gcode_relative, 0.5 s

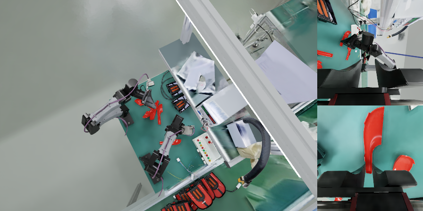R 293 -65 22, 40 -9 -91, -49 -86 -13, 21. L 214 113 255, 64 -75 -15, 1 -19 98, 42. Camera 124 -100 1252, 11 20 -97, 88 -48 0

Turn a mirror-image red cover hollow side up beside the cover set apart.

T1 G91 G1 X-0.3 Y1.7 Z10.8 A0.2 B0.0 C0.9 S42.1
T2 G91 G1 X-1.1 Y5.7 Z59.9 A10.7 B-6.2 C3.4 S42.2
